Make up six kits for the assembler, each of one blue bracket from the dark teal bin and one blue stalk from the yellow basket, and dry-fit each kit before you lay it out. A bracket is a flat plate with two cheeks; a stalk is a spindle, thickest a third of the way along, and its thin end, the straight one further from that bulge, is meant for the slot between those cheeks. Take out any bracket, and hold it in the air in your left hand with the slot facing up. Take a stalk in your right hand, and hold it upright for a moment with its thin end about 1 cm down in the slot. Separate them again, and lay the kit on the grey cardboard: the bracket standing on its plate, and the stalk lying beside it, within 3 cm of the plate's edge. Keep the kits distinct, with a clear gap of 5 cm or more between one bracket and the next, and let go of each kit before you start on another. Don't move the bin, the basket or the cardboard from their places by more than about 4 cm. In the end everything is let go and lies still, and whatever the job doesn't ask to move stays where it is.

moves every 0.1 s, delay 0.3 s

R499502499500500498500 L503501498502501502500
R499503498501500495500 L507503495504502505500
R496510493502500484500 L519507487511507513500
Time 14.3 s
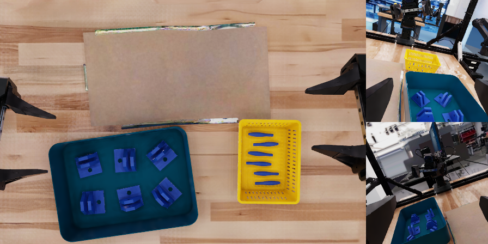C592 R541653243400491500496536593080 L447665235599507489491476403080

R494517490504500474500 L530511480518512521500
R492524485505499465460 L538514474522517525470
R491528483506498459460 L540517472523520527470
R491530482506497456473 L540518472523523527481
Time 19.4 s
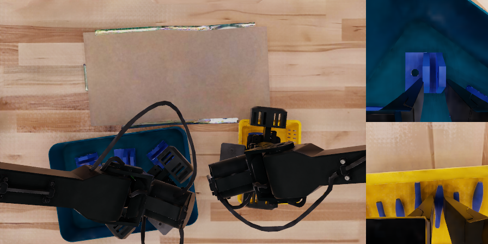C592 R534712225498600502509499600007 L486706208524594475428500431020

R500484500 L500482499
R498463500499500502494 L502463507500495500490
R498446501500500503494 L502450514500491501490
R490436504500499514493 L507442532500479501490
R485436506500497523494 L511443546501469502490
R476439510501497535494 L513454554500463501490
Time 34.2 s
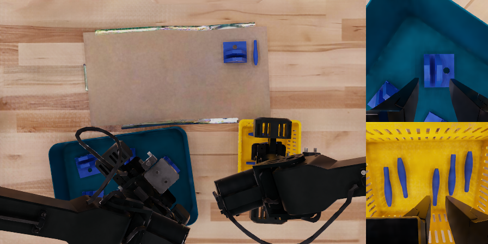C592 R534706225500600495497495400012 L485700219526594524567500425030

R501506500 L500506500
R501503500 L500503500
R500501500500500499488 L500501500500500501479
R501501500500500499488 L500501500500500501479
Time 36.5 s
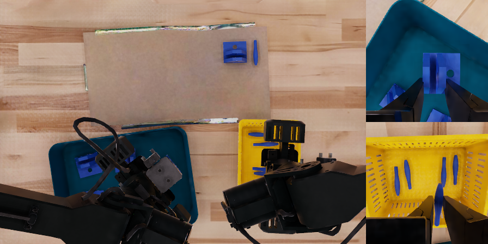C592 R536689225500600496494496400007 L487691222527594521559501419020

R487478508494536516494 L516485535502534497490
R485492509489540518494 L510498523501522499490
R484496510486542520494 L506498511500511499490
R483498510483542521494 L502499503500503499490
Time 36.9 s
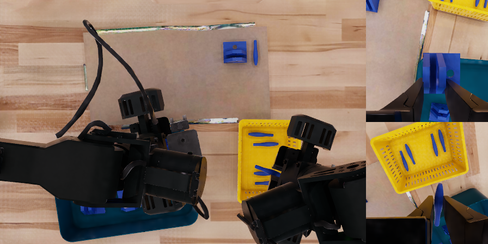C592 R533670227483598496462489408007 L493675237534594506516501401020

R483498510480541521494
R484497510476539521494
R484497510474537521494
R484498510471534521494
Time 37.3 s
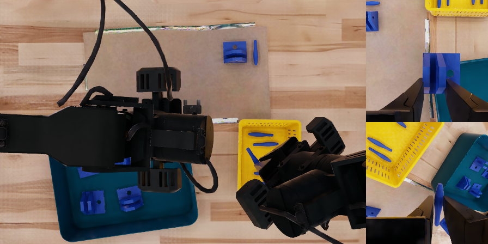C592 R527669230454589495426459447007 L495675241535594501500501400020

R485498510469532521494
R485497510466529521494
R485498509464527521494
R485497509461524522494
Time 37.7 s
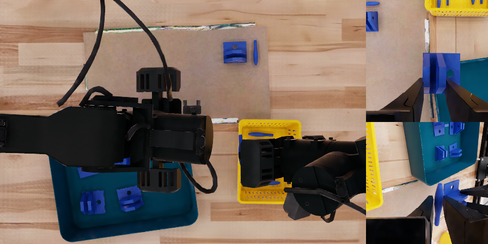C592 R520669232428570496430429508007 L495675241535594501500501400020

R486497510460521522494
R486497510460517521494
R486498509459514521494
R487498508463510519494
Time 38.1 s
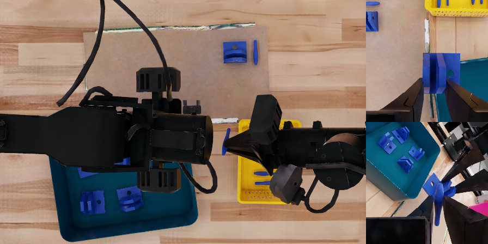C592 R513668234410544497465433566007 L495674241535594501500501400020

R489498507466507517494
R492498505474504513494
R495499504480502510494
R497500502489501506494
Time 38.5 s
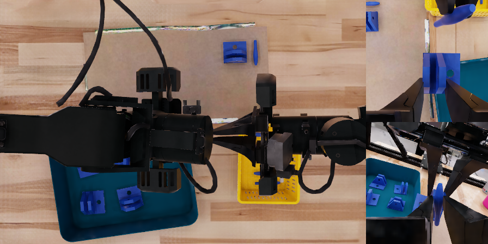C592 R506667237401517498494473596007 L495674241535594501500501400020

R498499501493501504494
R499499500497500502494
hold
hold
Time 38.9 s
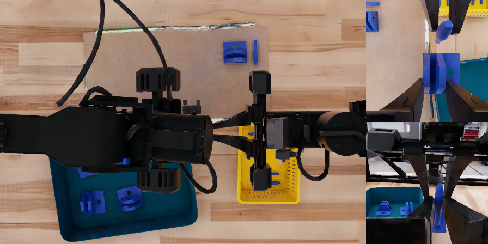C592 R504666238400504499499497600007 L495674241535594501500501400020

hold
hold
hold
hold
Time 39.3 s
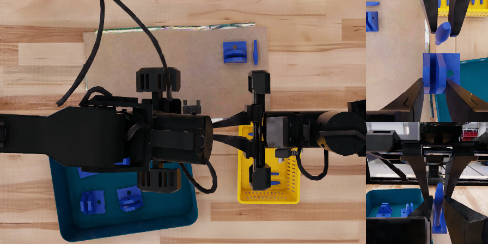C592 R504666238400503499499499600007 L495674241535594501500501400020

R499500501
R498500501
R494500502501500500494
R491500502
R490499501
R490500501
R490500501
R490501500
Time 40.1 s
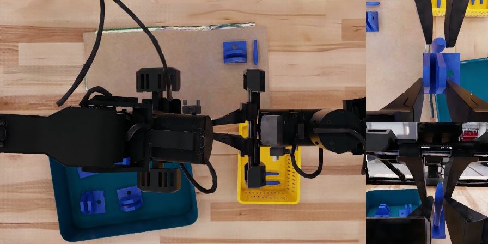C592 R501666239400503499499498600007 L495674241535594501500501400020

R493500500
R495500500
R498499500
hold
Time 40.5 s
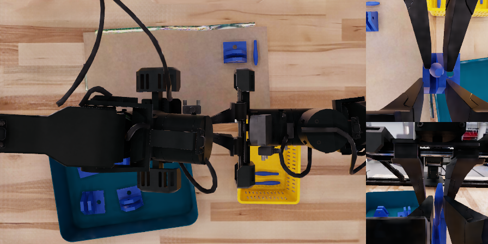C592 R498666239400503499499498600007 L495674241535594501500501400020

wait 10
R507499501
R514497500
R535495500501500499494 L502500500
R553494499 L503500501
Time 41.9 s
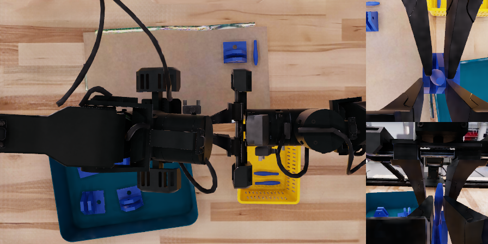C592 R497666239400503499499498600007 L495674241535594501500501400020

R564503502500500491494 L519499508
R565508505499501485494 L534499516500499500490
R566518507499501475494 L545505520500498500490
R566522510499501470494 L548511522
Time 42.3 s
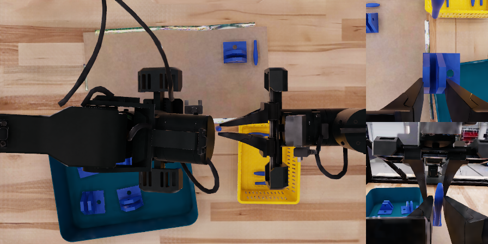C592 R513663239400504499499497600007 L497674242535594501500501400020

R552521511499501469494 L543529519500498500490
R538521510498500468494 L538544517
R519517510498501469494 L523554510
R508519510499501469494 L509554504
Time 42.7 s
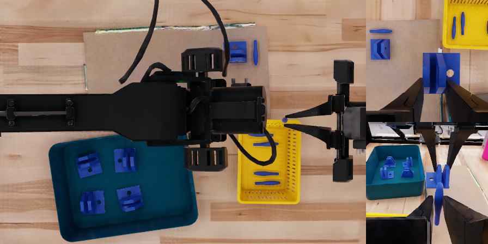C592 R539670243408539501500498600007 L513678250535594502502501400020

R502516509499501475494 L502547500
R501512507499501481494 L501538500
R501506503500500491494 L500521500
R500502501500499497494 L500509500
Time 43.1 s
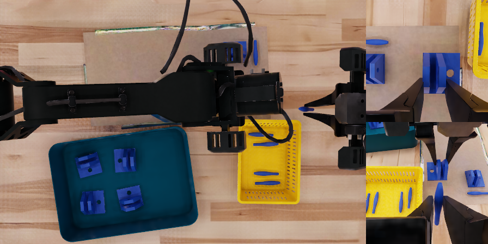C592 R547678247432573501501499600007 L521699254535594502504501400020

L500502500500500500514
L500501500500500500510
L500501500500500500507
hold
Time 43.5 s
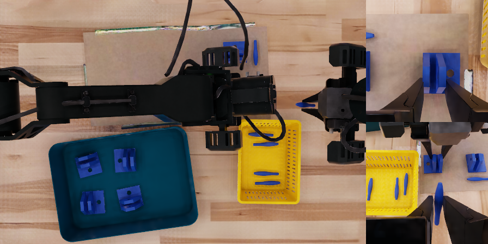C592 R547681249442581501501499600007 L521707253535594502503501400021

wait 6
R499501500499502499494 L500490500
R499503500497504499494 L500481500
R496510501491513495494 L494467494
R493517502486521491494 L488458489500499500500
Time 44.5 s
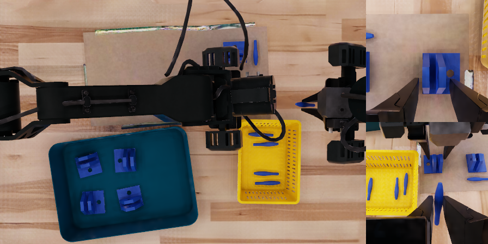C592 R547681249442582501501500600007 L521707253535594502503501400030

R489523502481529487494 L473459474499497501500
R487527502479534486494 L460465463499496502500
R487528503481538485494 L451483452499496503500
R487527503482539484494 L448495450499495503500
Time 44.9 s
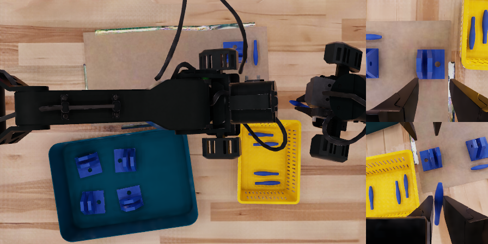C592 R545685249450587501522512597007 L518693250535594502504500400030

R486527503485539484494 L447502449499495502500
R487527503487540484494 L447501448499495502500
R488527502489539484494 L447501449499495502500
R488526503491539484494 L447500449499495503500
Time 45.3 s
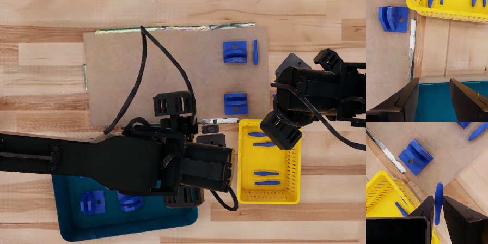C592 R538696251469595499570523567007 L499686231531595503510500400030

R490522503494531487494 L454501457500495502500
R493518502497522490494 L462500464500496502500
R496513501499511495494 L478500480
R499509500500505498494 L490499491
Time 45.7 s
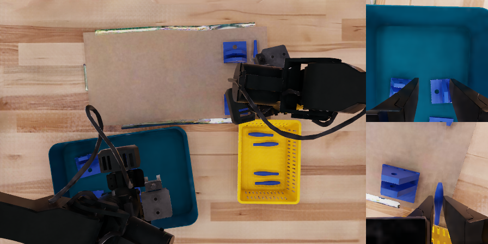C592 R533707253489599496598511519007 L478686210529596505516500401030

R500504500 L498500499
R501502500
R501501500500500500514
R501501500500500500506
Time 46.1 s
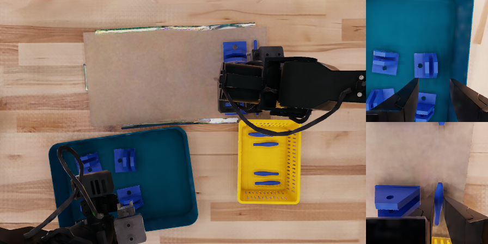C592 R531711253495600496600505504007 L471686203527596506519500402030

R501502500
hold
hold
hold
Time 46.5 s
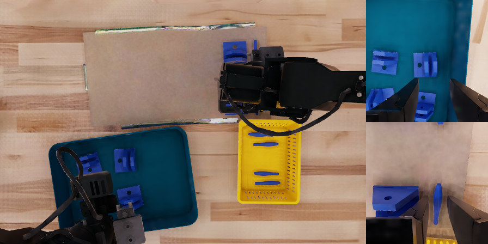C592 R531712253495600496600505504015 L470686202527596506519501402030

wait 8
R501491500 L500508500
R501481500 L500515500
R500467496500496500500 L499524500
R501458493501491500500 L500529500
R502458482502478500500 L500521500
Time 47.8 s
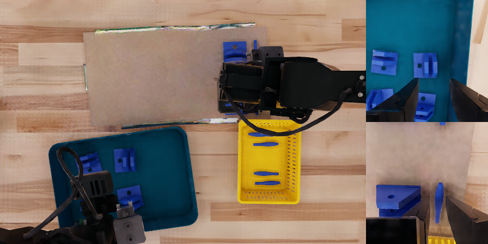C592 R531710253494600496600506504013 L471688203528596506519500402030

R504463473503468501500 L501511500
R504479466503460501500 L501503500
R504492465503457500500
R505500464503456500500
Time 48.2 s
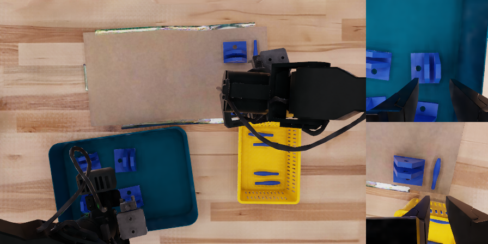C592 R532695248496600496597505523013 L470696203528596506519500402030

R505500464503456500500
R505500464503456500500
R505500464503457499500
R504508467502462499500
